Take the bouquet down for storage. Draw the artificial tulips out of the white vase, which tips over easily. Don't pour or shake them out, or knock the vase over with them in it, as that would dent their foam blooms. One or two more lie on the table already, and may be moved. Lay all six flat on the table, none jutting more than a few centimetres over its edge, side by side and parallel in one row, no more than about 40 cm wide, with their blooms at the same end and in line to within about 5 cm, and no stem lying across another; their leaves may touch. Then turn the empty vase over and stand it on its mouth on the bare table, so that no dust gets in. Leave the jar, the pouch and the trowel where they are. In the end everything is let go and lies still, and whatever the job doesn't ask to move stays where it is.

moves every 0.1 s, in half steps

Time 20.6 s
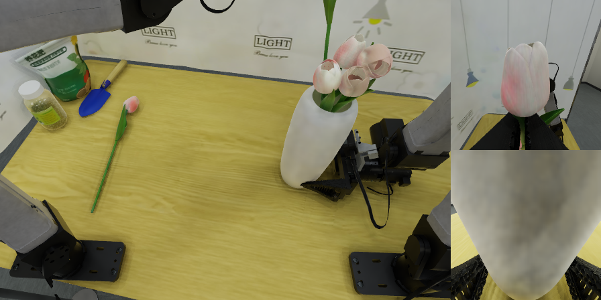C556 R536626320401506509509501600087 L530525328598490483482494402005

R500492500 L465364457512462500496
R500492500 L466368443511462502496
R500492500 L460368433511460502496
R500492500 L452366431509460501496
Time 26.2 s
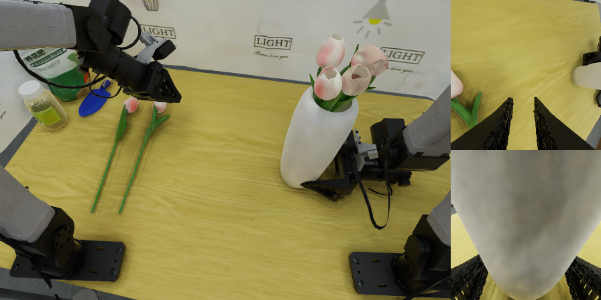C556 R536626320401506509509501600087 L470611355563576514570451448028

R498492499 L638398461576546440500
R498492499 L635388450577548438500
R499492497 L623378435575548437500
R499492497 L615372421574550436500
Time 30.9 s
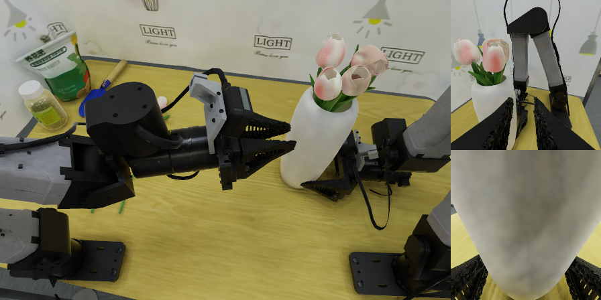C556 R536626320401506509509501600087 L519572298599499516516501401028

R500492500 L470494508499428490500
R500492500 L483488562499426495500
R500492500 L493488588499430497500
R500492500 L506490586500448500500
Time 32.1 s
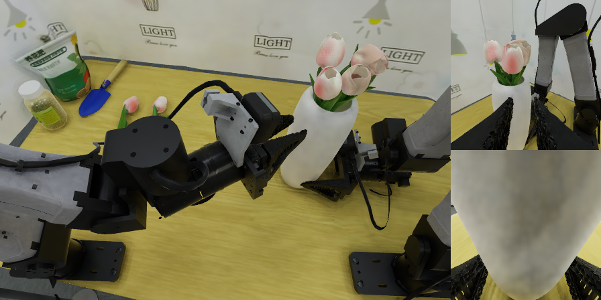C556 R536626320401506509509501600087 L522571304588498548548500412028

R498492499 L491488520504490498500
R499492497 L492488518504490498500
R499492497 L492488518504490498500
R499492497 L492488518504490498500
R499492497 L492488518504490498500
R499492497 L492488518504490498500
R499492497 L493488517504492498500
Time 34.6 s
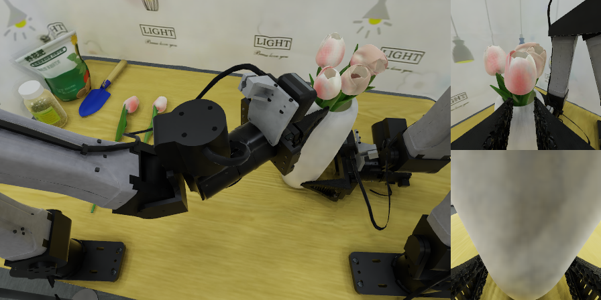C556 R536626320401506509509501600087 L531570314583495556556505418028

R499492497 L530494520501498498500
R499492497 L521502512
R500492500 L518504506
R498492499 L511506502
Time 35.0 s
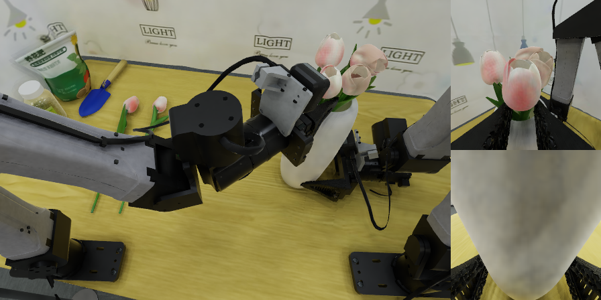C556 R536626320401506509510501600087 L534569317582494557558504418028

R498492499 L507504500
R499492497 L505504499
R499492497 L504504498
R499492497 L504504498
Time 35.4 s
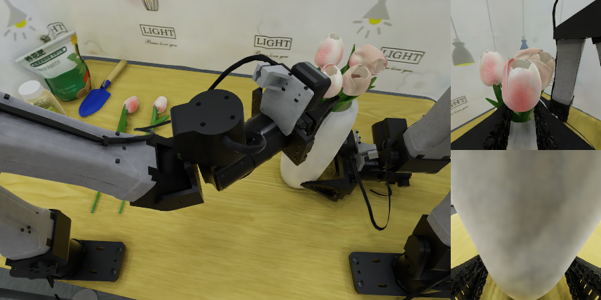C556 R536626320401506509510501600087 L534569317582494558558504419028

R499492497 L504506498
R498492499 L504506498
R499492497 L504506498
R499492497 L504506498
R499492497 L504506498
R499492497 L504504498
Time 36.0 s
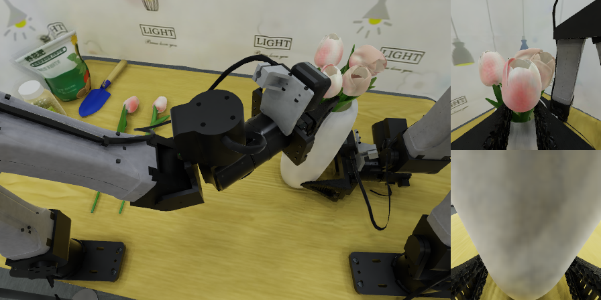C556 R536626320401506509510501600087 L534570317582494558558504419028

R499492497 L504504498
R498492499 L504502498
R500492500 L504502498
R498492499 L504502498
R499492497 L504502498
R499492497
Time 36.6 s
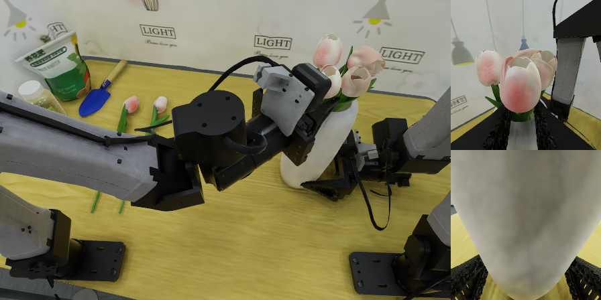C556 R536626320401506509510501600087 L534570317582495558558505419028

R499492497
R500492500
R498492499
R498492499
R498492499
R498492499
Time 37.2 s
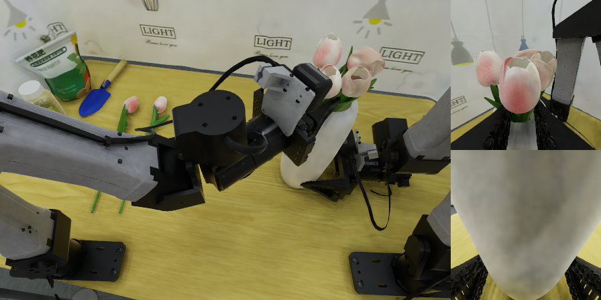C556 R536626320401506510510501600087 L534570317582494557557505418028

R499492497
R499492497
R499492497 L500502500500498500492
R499492497 L500502500500498500492
R499492497 L500500500500498500485
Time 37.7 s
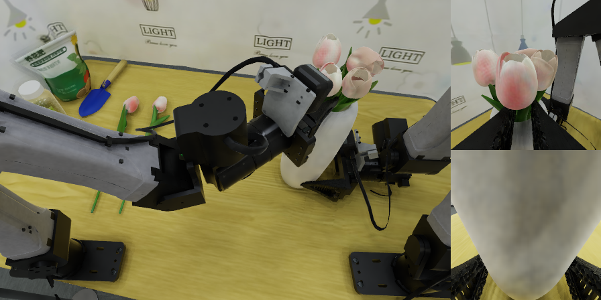C556 R536626320401506510510501600087 L535570317582495557557505418019

R499492497 L497498501500498500487
R499492497 L497498501500498500488
R499492497 L497498501500498500489
R499492497 L497498501500498500493
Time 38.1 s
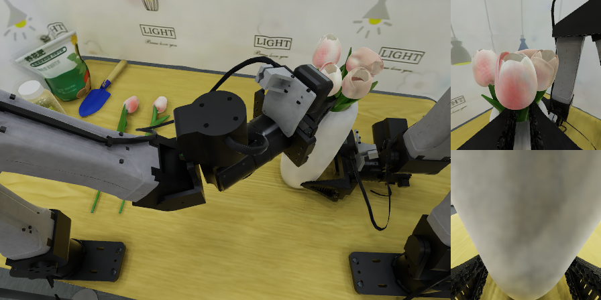C556 R536626320401506510510501600087 L535570317582495557557505418016

R499492497 L498498499500498500493
R499492497 L497490498500498500493
R499492497 L496484500
R499492497 L492464498
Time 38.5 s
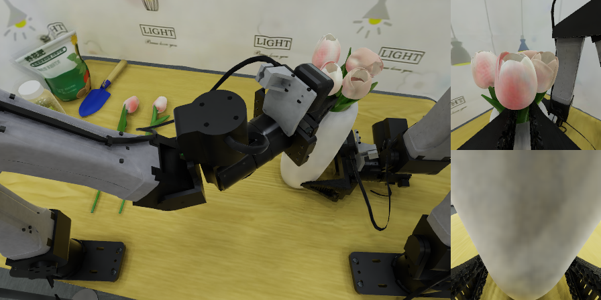C556 R536626320401506510510501600087 L535570317582495557557505418016

R498492499 L489448496
R498492499 L483426493
R498492499 L480410491
R499492497 L479412488
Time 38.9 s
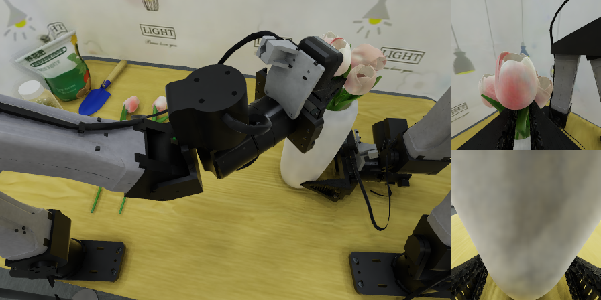C556 R536626320401506510510502600087 L535559317582493557557504418016

R499492497 L480426486
R499492497 L483454490499498506490
R499492497 L483474493498498508490
R498492499 L485490494499496506490
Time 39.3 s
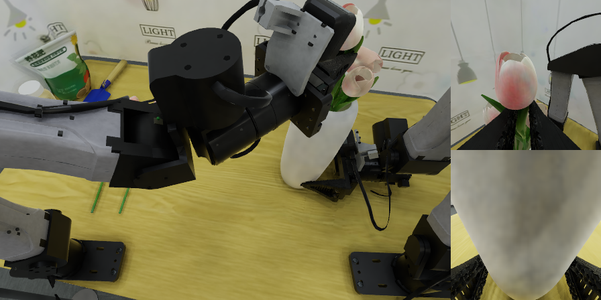C556 R536626320401506510510502600087 L534551316582493556557504418016

R500492500 L487494495499496506490
R500492500 L487492495
R498492499 L486490496
R500492500 L486486496
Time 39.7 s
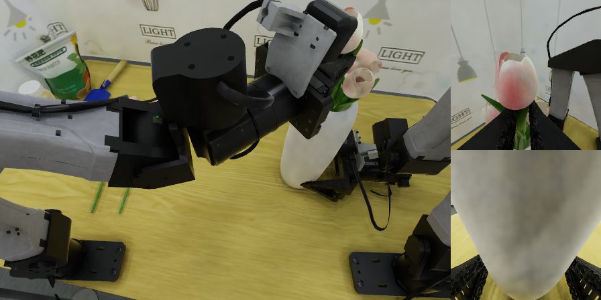C556 R536626320401506510510501600087 L534552316582495557557505418016

R500492500 L487486495
R500492500 L487486495
R500492500 L487484495
R500492500 L487484495
R500492500 L487484495
R498492499 L487484495
R500492500 L487484495
R500492500 L487486495
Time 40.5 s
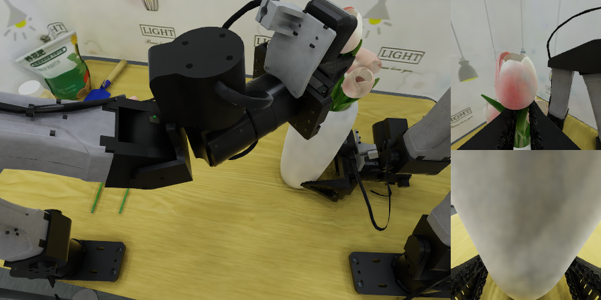C556 R536626320401506510510502600087 L533552315582495557557505418016

R498492499 L489488498
R498492499 L493496500
R499492497 L496498500
R499492497 L496498500
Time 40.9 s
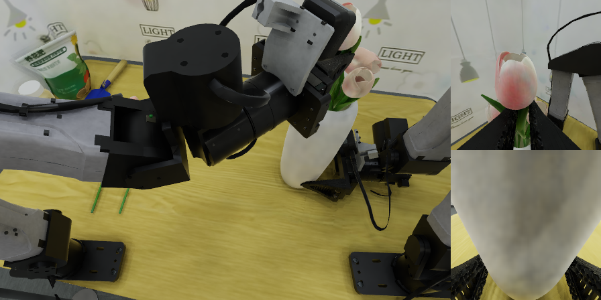C556 R536626320401506510510502600087 L533551315582495557558505418016

R499492497 L496498500
R499492497 L496498500
R499492497 L496496500
R499492497 L496498500
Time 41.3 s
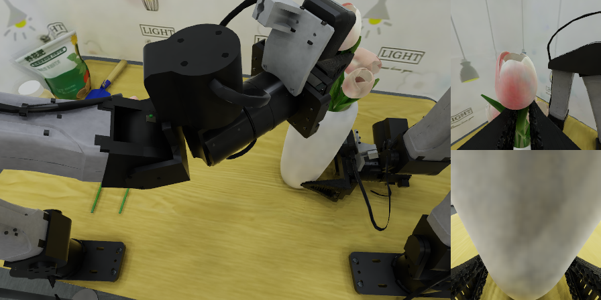C556 R536626320401506510510501600087 L533551315582495558558505419016

R499492497 L496496500
R501492498 L496496500
R498492499 L496496500
R500492500 L497496498
R499492497 L495484497
R499492497 L493470496
R499492497 L488434493499502497490
R499492497 L483406490
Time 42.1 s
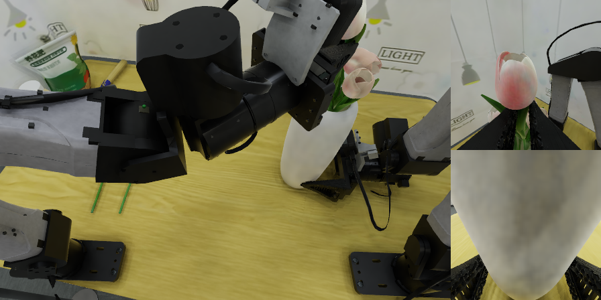C556 R536626320401506510510501600087 L532545315582494558558505419016

R501492498 L478384490499504497490
R499492497 L475380491497508501490
R499492497 L475386495495510504490
R499492497 L475390499493512505490
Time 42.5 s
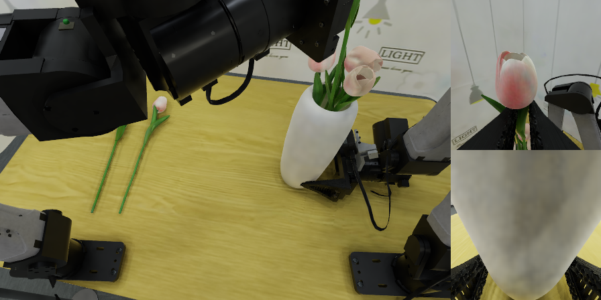C556 R536626320401506510510502600087 L528520313582488556557503418016

R499492497 L474392501492516507490
R499492497 L472394509489518507490
R499492497 L471404511490518510490
R499492497 L477418512488518516490
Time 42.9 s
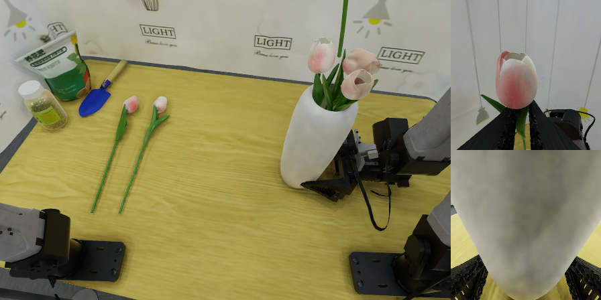C556 R536626320401506510510502600087 L518490315583481552553499415016

R499492497 L468516532487500546490
R499492497 L456606553487484571490
R499492497 L445682568482472591490
R499492497 L432702570484468597490
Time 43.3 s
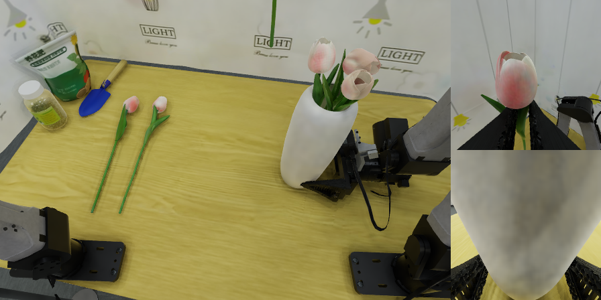C556 R536626320401506510510502600087 L508494322580502559559509420016

R499492497 L415696564482466591490
R499492497 L402688562482464587490
R499492497 L399688560476464586490
R500492500 L399688560473462584490
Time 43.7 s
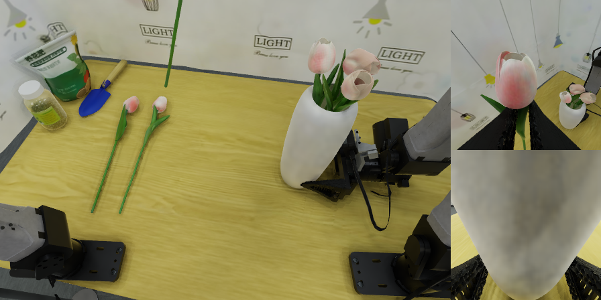C556 R536626320401506510510501600087 L494516331562535570565527429016

R498492499 L401692556465462581490
R499492497 L401694552460460578490
R500492500 L402694550453458574490
R499492497 L404698551447454571490
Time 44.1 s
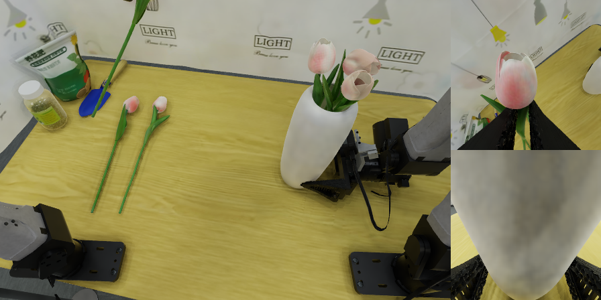C556 R536626320401506510510501600087 L479539338532563571567539436016

R500492500 L409698549442448566490
R500492500 L412694544439442557490
R498492499 L419690541440434548490
R498492499 L421688538439430541490
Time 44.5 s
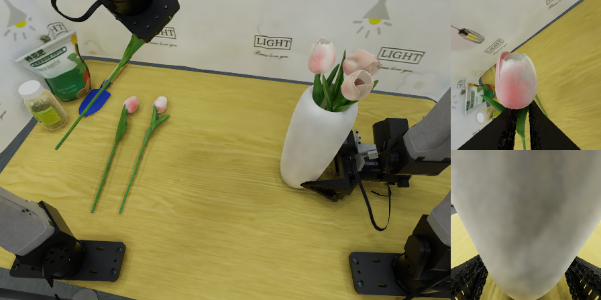C556 R536626320401506510510501600087 L469564348496584555572540444016

R500492500 L428688537443424534490
R500492500 L434688534448422530490
R499492497 L444688525454424524490
R501492498 L452686516458426522490
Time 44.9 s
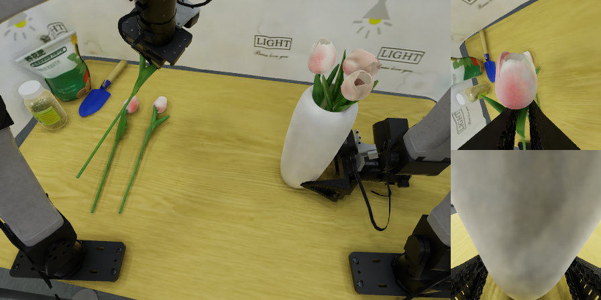C556 R536626320401506510510501600087 L462590357471591530584539463015

R499492497 L459674507465434517490
R498492499 L468666500470440513490
R498492499 L476652493479452509490
R499492497 L480642491484464507490
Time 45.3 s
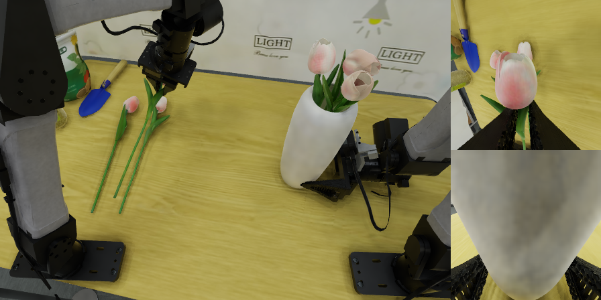C556 R536626320401506510510501600087 L459611360462592511589540480015

R500492500 L481632485488474505490
R500492500 L484624484490482506490
R499492497 L482610483490486506490
R498492499 L482598483490488506490
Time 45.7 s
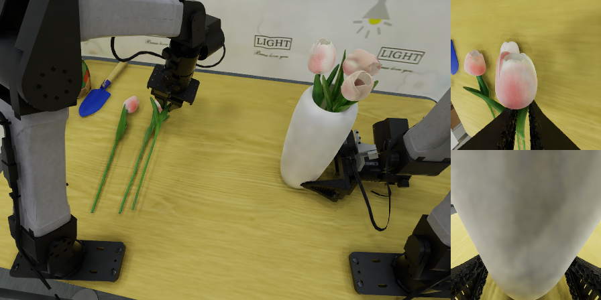C556 R536626320401506510510501600087 L459625361461592509590540484015

R499492497 L481578480490490506490
R500492500 L479564476487490506490
R499492497 L477552475487490506490
R499492497499498506500 L475546472486490508490
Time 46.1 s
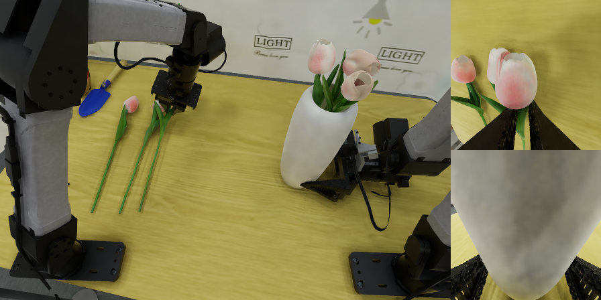C556 R536626320401506510510501600087 L460628362463592511591538485015

R500492500 L472544468483490509516
R500492500499498506500 L472544468483490509516
R498492499499498506500 L471544467483490509513
R498492499499498506500 L469544466482490511500
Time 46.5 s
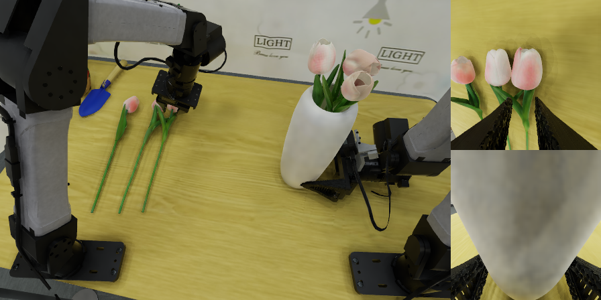C556 R536626320401506510510501600087 L460629362463592512591538485030

R500492500499498506500 L469542466482490511500
R498492499 L470542464482490511500
R500492500 L470542464482490511500
R500492500 L470542464482492511500
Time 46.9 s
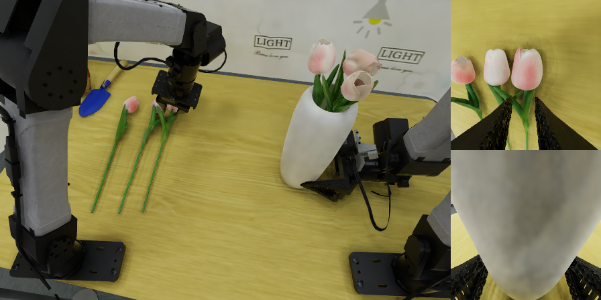C556 R536626320401506510510501600087 L460629362463592512591538486030

R500492500 L474522464482492511500
R498492499499498506500 L480502463482492511500
R498492499 L491454463482492511500
R500492500 L502404460482490511500
R499492497 L525390452487502495500
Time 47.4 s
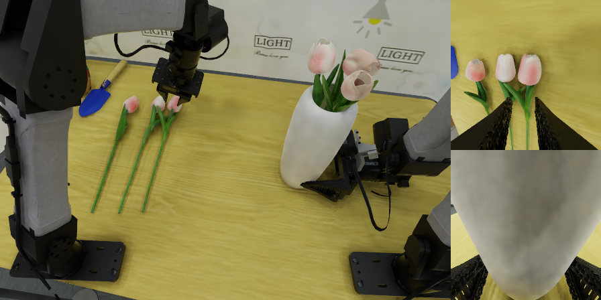C556 R536626320401506510510501600087 L462622364464593513592537488030

R499492497 L540400435489516480500
R501492498 L548434421491530467500
R500492500 L556452431500540456500
R499492497 L563476442507546448500
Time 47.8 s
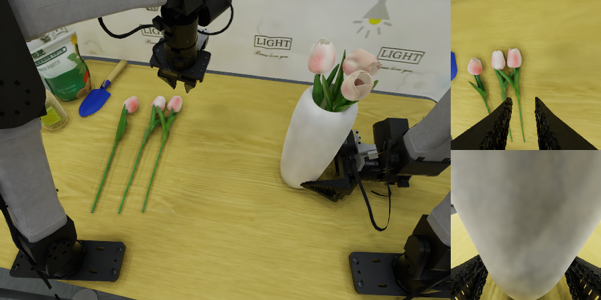C556 R536626320401506510510501600087 L471605359482596521595522478030

R498492499 L578490460514550443500
R498492499 L589492473520554440500
R499492497 L595486479527556437500
R500492500 L596474477532556436500
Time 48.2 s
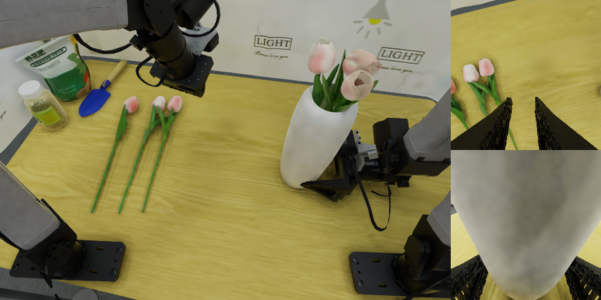C556 R536626320401506510510501600087 L482602352519593532589498455030

R499492497 L595464476536556433500
R499492497 L592454472539556432500
R499492497499498506500 L590448468542558432500
R500492500 L585440461543558433500
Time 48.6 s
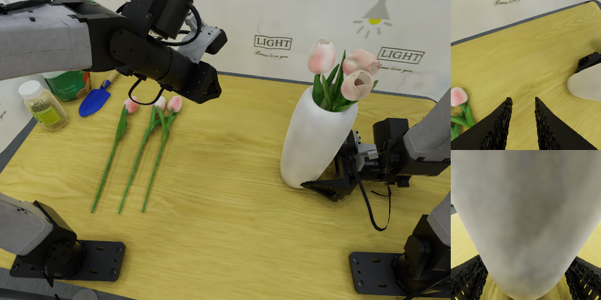C556 R536626320401506510510501600087 L492597347553576538572483433030

R500492500 L577432454546558432500
R499492497 L568422447547558430500
R499492497 L561414443548560428500
R498492499 L552406438545562429500
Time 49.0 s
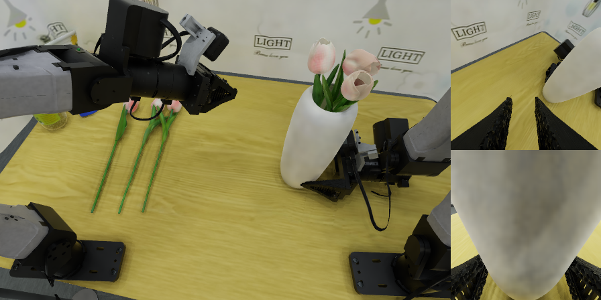C556 R536626320401506510510501600087 L501589340581548533547480414030

R498492499 L546402432545564429500
R499492497 L539396432543566433500
R501492498 L534392432543566437500
R499492497 L540408442538560450500
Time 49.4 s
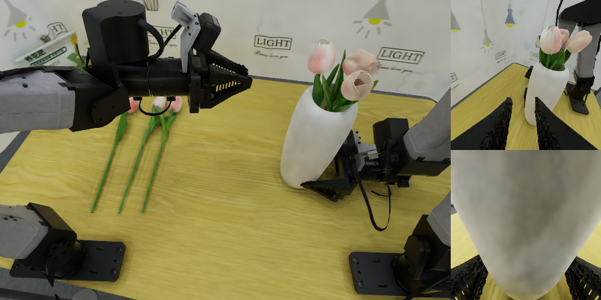C556 R536626320401506510510501600087 L507574332598514514515489402030

R498492499 L544440451529550466500
R499492497 L542470467515538481500
R499492497 L539476476510528487500
R499492497 L525486480504520493500
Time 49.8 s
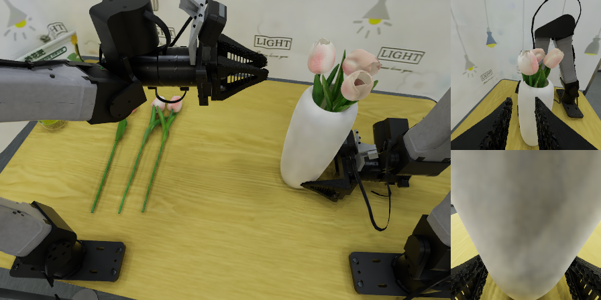C556 R536626320401506510510501600087 L513567329600503499499498400030

R498492499 L513502485499512497500
R500492500 L506510490498508499500
R500492500 L505512491497508501500
R500492500 L504514493496506500500
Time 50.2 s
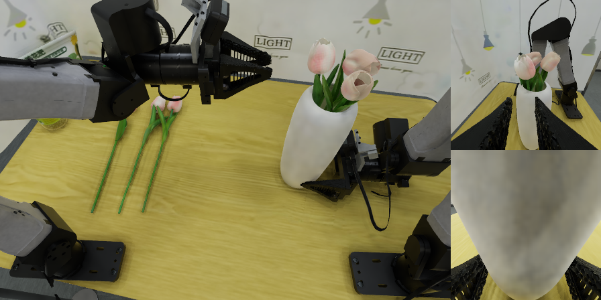C556 R536626320401506510510501600087 L514566328600502498498500400030

R500492500 L504514493496506500500
R500492500 L506514494496506500500
R500492500 L506516494495506501500
R500490500 L506516494495506501500
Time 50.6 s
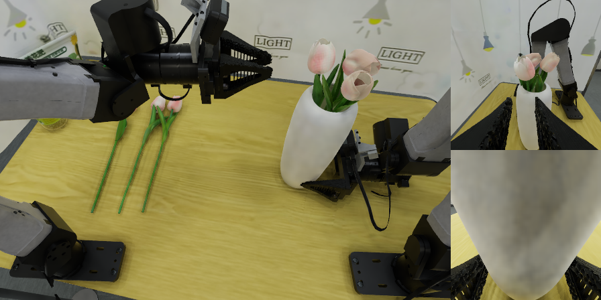C556 R536626320401506510510501600087 L514566328600502497497500400030

R500490500 L505516496495506501500
R500490500 L505518496495506501500
R500490500 L503518495495506501500
R500490500 L505516496495506501500
R500492500 L505516496495506501500
R500492500 L505516496495506501500
R500490500 L505516496495506501500
R500490500 L505516496495506501500
R500490500 L503514495495506501500
R500490500 L502510497
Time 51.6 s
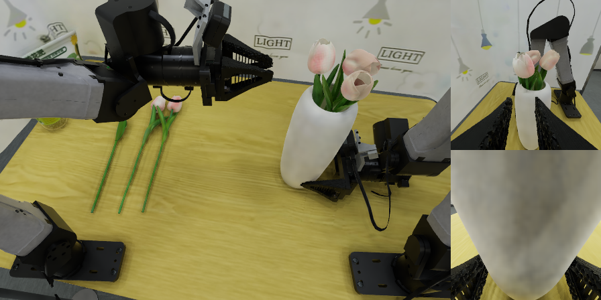C556 R536626320401506510510501600087 L515567328600502496496499400030

R500490500 L500504496
R500490500 L499504497
R500490500 L499504497
R500490500 L501504498
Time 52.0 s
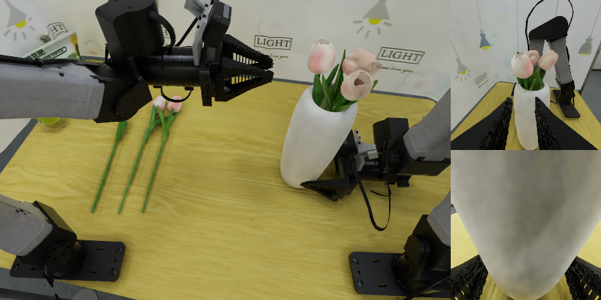C556 R536626320401506510510501600087 L515567328600502495495499400030

R499490497500498504500 L500506500
R499490497499498506500 L500506500
R500490496499498506500 L500506500
R500490496500498507500 L500504500
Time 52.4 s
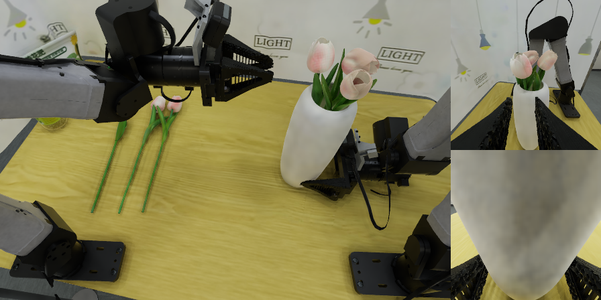C556 R536626320401507510510501600087 L515567327600502495495499400030

R499490495501498505500 L500504500
R499490495500498507500 L500504500
R500490496500498507500 L521510500494504499500
R500490496500498507500 L541514501488508497500
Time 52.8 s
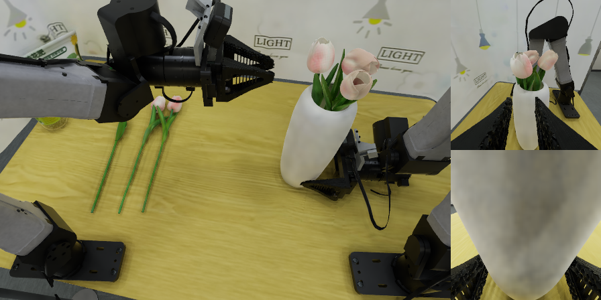C556 R536626320401507510510501600087 L516568328600502493494497400030

R500490496500498507500 L558516499481512494500
R500490496500498507500 L564510497479514488500
R500490496500498507500 L561496494486512488500
R500490496500498507500 L561486491494512490500
